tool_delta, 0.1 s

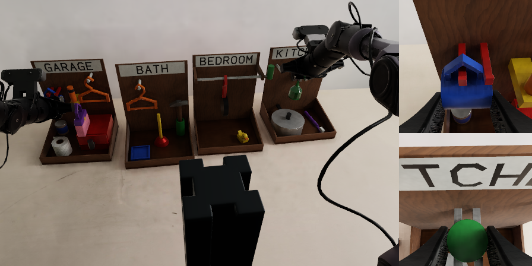R 287 427 744, -9 77 63, 99 0 13, 33. L -389 456 637, -5 51 86, 100 -1 7, 42. Camera 579, 0 65 76, 100 0 0

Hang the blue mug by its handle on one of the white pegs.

R500500500500500500489 L503500500500501500490
